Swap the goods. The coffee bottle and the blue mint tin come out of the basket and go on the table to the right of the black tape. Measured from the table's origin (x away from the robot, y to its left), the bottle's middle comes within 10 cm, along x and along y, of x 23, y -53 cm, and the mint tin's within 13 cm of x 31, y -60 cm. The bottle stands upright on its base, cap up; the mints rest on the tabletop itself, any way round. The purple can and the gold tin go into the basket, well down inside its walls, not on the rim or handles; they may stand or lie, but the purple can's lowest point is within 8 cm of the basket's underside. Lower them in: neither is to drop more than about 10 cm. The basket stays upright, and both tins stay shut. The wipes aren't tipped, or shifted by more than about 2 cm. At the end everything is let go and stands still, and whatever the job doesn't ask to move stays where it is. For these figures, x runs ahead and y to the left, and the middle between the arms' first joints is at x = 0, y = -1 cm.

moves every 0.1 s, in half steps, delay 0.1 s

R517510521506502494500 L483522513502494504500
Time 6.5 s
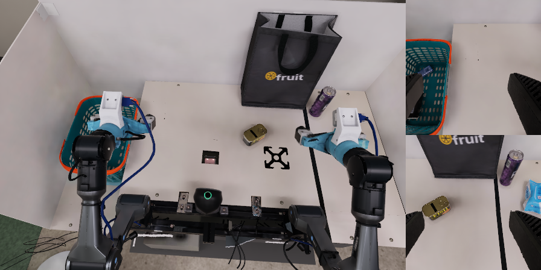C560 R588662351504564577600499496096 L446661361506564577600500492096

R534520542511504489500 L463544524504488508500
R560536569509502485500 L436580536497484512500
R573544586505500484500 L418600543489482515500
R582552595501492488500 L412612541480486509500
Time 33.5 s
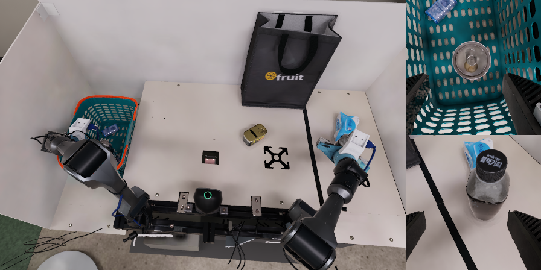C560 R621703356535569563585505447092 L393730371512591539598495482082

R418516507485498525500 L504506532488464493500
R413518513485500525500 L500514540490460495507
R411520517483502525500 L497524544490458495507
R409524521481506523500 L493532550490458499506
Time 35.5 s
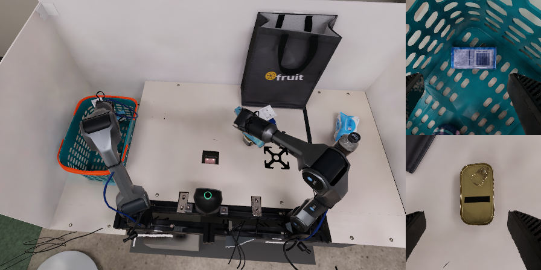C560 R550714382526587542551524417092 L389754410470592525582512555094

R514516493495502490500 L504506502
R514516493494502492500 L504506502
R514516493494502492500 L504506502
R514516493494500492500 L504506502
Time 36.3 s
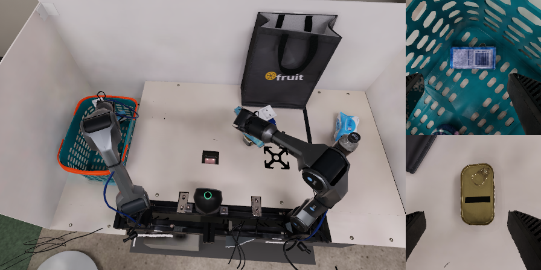C560 R549714382526587542551524418092 L389755410469592525582513555094

R514516493494502492500
R514516493494500492500
R514516493494500492500
R514516493494502492500
R514516493494500492500
R514516493494500492500
R514516493494500492500
R514516493494500492500
R514516493494500492500
R512516493494500492500
R512514493496502492500
R510508493496502494500
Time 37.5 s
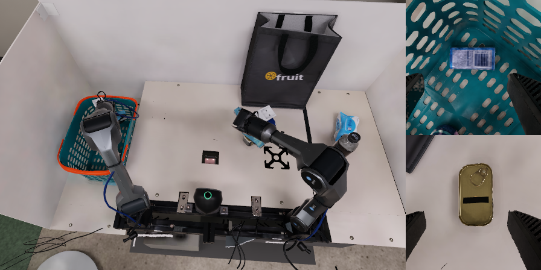C560 R550715382528587541552522417092 L389755410469592525583513555094

R508506496
R506504498
R504504498
R504502498
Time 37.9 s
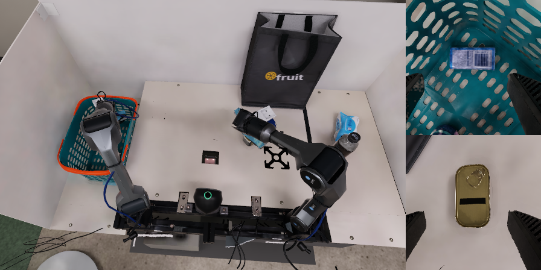C560 R551716381529587540552521417092 L389755410469592525583513555094

R504502498
R504502498
R502510502496498500500 L496506498506498502500
R502518504490494501500 L494512496514494505500
R508536508484496499500 L494528498516496505500
R509550512482500499500 L494536500516500507500
R515566515482504497500 L491548513510506505500
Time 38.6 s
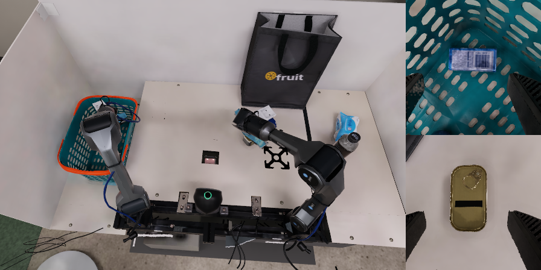C560 R552719382530589535554514417092 L389758410467589530581511557094

R521576519482506493500 L487562517504508504500
R521574521488506497500 L481566519500506502500
R519568523 L473562524
R515554519 L469544526
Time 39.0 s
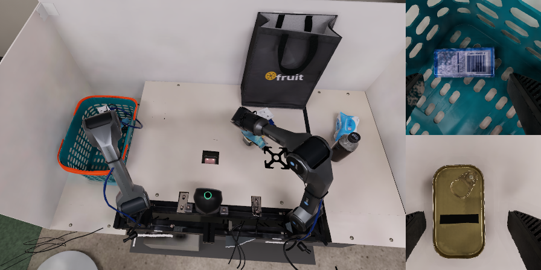C560 R556732385535590525552504415092 L388770413467588533584512553094

R515546515 L469530522
R500500500500500500500 L500500500500500500500
R500500500 L500500500
L499504490
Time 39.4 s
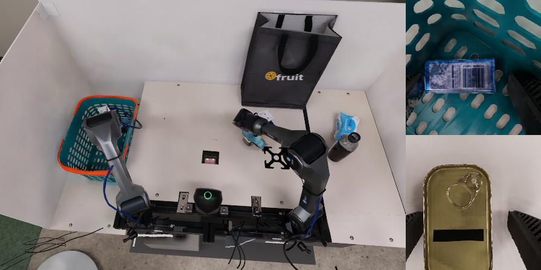C560 R558737385534591525552503415092 L387772415467588535584510553094

L497502490
L496502492
L496502492
R498500508 L484500493
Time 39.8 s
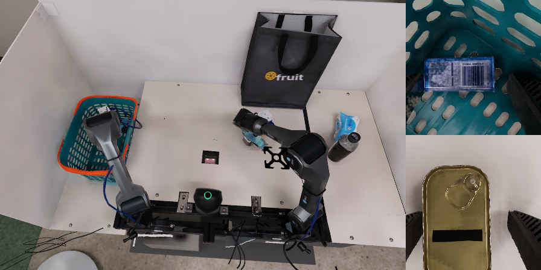C560 R558737385534591525552503415092 L387772415468588535584510553094

R499500516504502502500 L474498494
R499500514504502502460 L476498493498500502460
R499502510504500502460 L480500493500498502460
R498502508502500502460 L486500495500496502460
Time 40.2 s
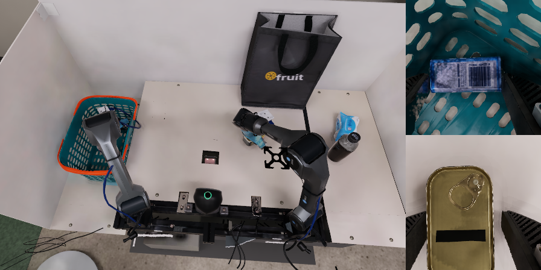C560 R557736386534591525552504415068 L386772415468588535585511552080

R498502508502500502460 L490498497500498502460
R500502506500502502460 L490500495500498500460
R500502504500502502460 L492500494498498500460
R500502504500502500460 L492500494
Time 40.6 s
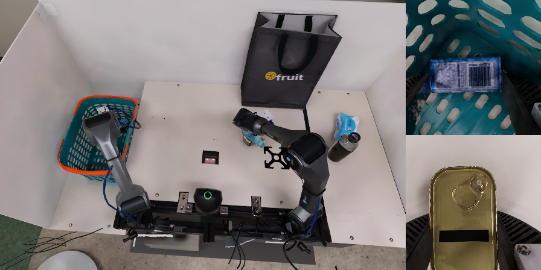C560 R557736387534590526552505415054 L386772415468588535585511552079

R500482506 L495478490
R500460504 L497456486
R500430504502502502490 L503424480
R502406502506500504490 L507400476
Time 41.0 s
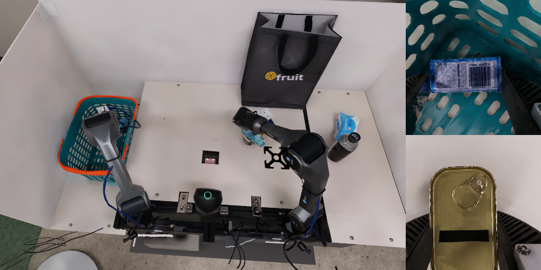C560 R557733387534590525552504414054 L387768414468588535585510552079

R502396504514500505490 L506396474
R500400504521500509490 L511404475
R500432502516500507490 L509440479
R498460504510500503490 L507472484
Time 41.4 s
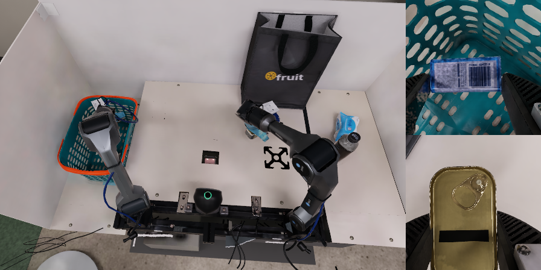C560 R557721387531590531551512415054 L387754412467588535584511553079

R500480502 L503492488
R500486502 L501496490
R500486504 L500494492
R500486504 L500494494
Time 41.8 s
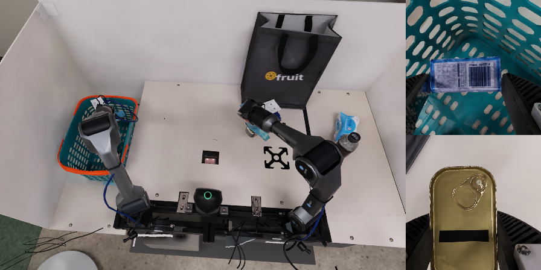C560 R557719387531589532551513415054 L388752411467588534584511553079

R500486504 L500494494
R500486504 L500494494
R500486504 L500494494
R500486504 L500494494
R500488504 L500494494
R498490502 L500494494
R498494502 L500494496
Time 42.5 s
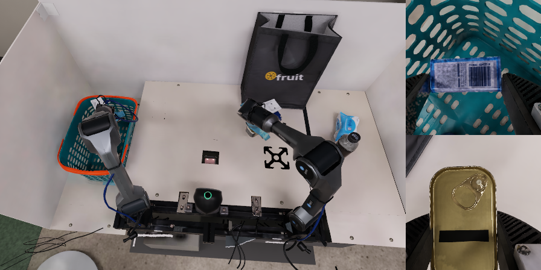C560 R557718387531589533551514415054 L388752411467588534584511553079

R498494502 L500496498
R498494502
R500494502
R498494502
R498494502
R498494502
R500494502
R500494502
R500496502
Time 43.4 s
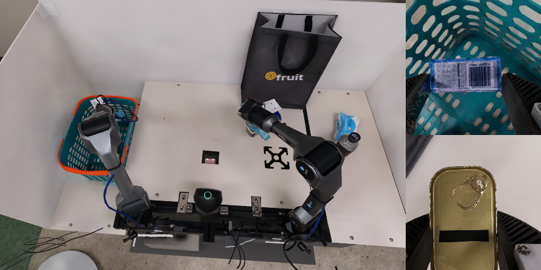C560 R557717387531589533551514415054 L388751411467588534584511553079

R498496502
R500496502
R500498502
R485494511500490502490 L514472491508488494490
R471492518500482502490 L527444480515478487490
R446490531498466502490 L554406465523468483490
R426496538494454500490 L574382456527464480490
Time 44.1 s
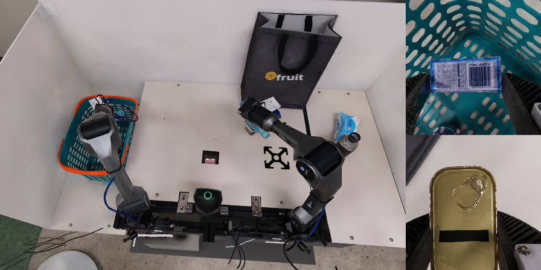C560 R555715390529589536557515419054 L391743407468588536580504560079

R414500541492446500490 L591376447525472483490
R408502541492444498490 L599378440521480485490
R406506543492444498490 L610398434516492491490
R404508546494442498490 L618414427510500495490
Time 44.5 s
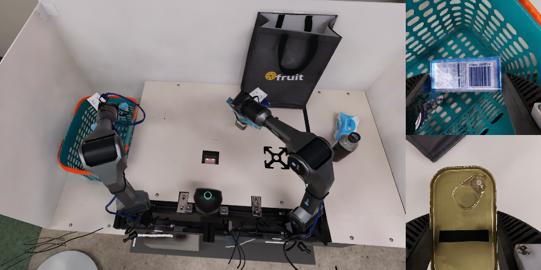C560 R544714396521590539575511435054 L405724399469585543572491569079

R404512546494442498490 L628442421502514500490
R405512548496442498490 L629460416494522506490
R405510548498444498490 L631484416490532509490
R405510548500444498490 L633498416488534509490
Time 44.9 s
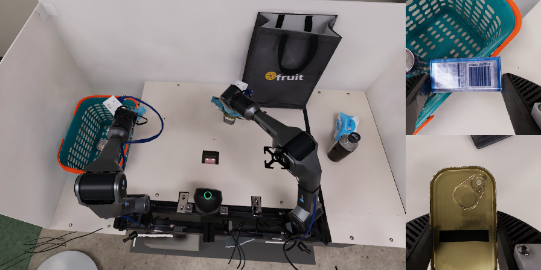C560 R528716405510591540593506464054 L431712385474584547580491559079

R406514545500444498490 L633512416488540509490
R410518543500446498490 L633520416490540509490
R414522541502448498490 L630528420492542508490
R418526539502450498490 L628534423492542506490
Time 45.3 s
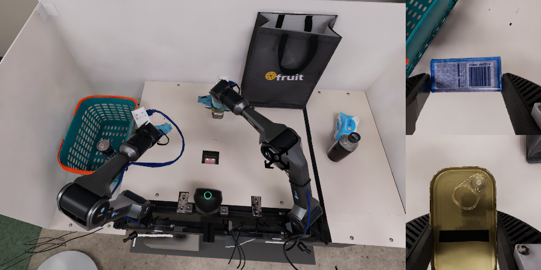C560 R516718412501591542599504489054 L453714372482586547592497540079

R424530536502454498490 L616542431494540506490
R428534534502456498490 L607548438496536506490
R441544525500464496490 L585560451498528508490
R451554517498470496490 L570566462500524506490
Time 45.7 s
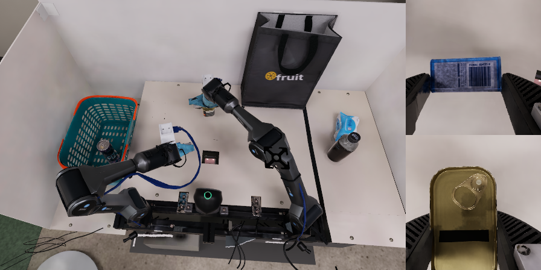C560 R504725418493591541599500516054 L474722358492588547599502514079

R466562508496482498490 L545568481502514502490
R476566503496490500490 L526568497504508500490
R482552503498494504490 L512556503
R482540505502496506490 L508546506
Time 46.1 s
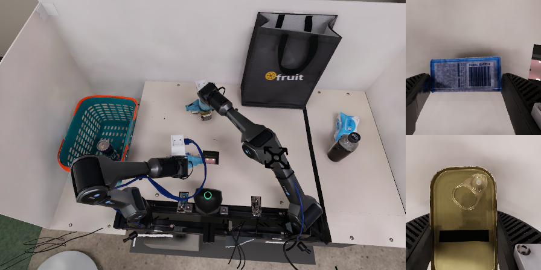C560 R503736418495593537597496523054 L479733355494587548600502508079

R482522505502496506490 L508528506
R486516503500498506490 L506514504
R490514501500498504529 L504508504500500502518
R490516501500498504529 L502506502500500502518
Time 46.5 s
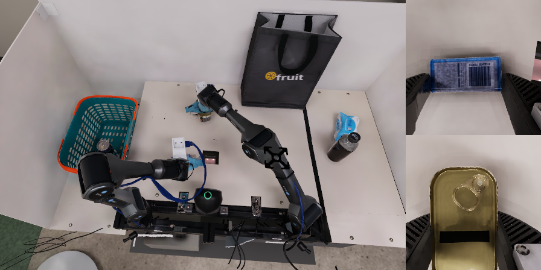C560 R502736419493592539597498524057 L480736356495587549600501508080

R490514501500498504524 L502506502500500502515
R490512499498498504505 L504506502
R492510498 L504506502
R492510498 L504504502
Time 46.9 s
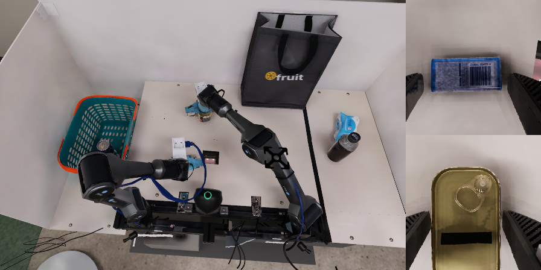C560 R501737419493592539597498524081 L480736356495587549600502508095

R492510498 L502504502
R495482486 L505478488
R499452474 L506450472
R511422449496484502500 L500416464498490494500
R524402429492468502500 L494396464493480486500
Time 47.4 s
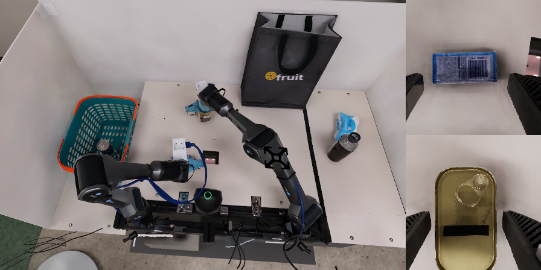C560 R502730417491592539597498525081 L481729352496587549600500509095

R534426422490448503500 L487410487489468479500
R538454426490436505500 L482432507487460475500
R543486439494434508500 L484454529488456471500
R539500448497434512500 L484464541488454471500
